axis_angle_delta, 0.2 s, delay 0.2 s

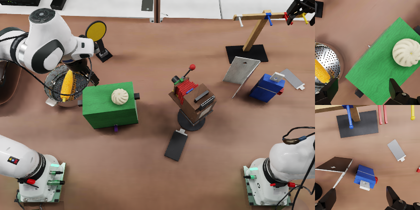R 540 -588 430, -8 -1 -100, -2 -100 1, 90. L 332 284 310, 5 -8 -100, -62 -78 4, 89. Camera -151 -7 1105, 42 0 -91, 2 -100 1

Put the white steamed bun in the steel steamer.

right position: 0.0 0.0 0.0
left position: -2.5 -6.0 -0.5; rotation: -0.29 -0.31 -0.90 9.6; gripper: 9.0
